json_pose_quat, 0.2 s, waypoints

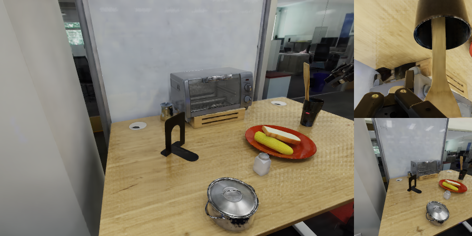R 392 -503 213, 60 29 -75, -46 89 -2, 70. Camera 311 525 414, 66 -62 -42, -70 -72 -3
{"arm": {"position": [0.392, -0.503, 0.213], "rotation": [0.347, -0.226, 0.907, 0.074], "gripper": 0.070}}

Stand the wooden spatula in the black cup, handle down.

{"arm": {"position": [0.374, -0.511, 0.228], "rotation": [0.335, -0.235, 0.908, 0.087], "gripper": 0.088}}
